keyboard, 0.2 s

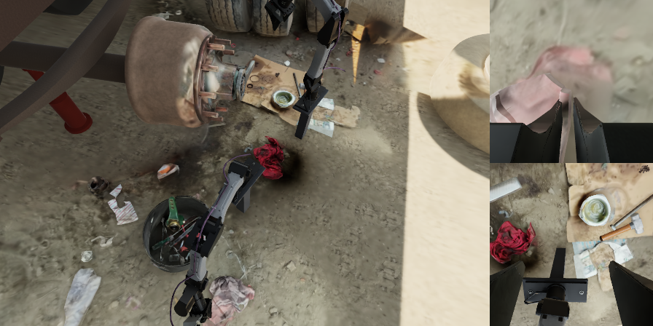R 165 745 1235, -37 89 27, 58 -1 82, 87. L -155 1328 11, 28 68 -68, -94 32 -6, 10. Camera 1387, 0 86 51, 100 0 0

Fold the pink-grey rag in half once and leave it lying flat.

L> a2 f3 s2 i3 l1 x2
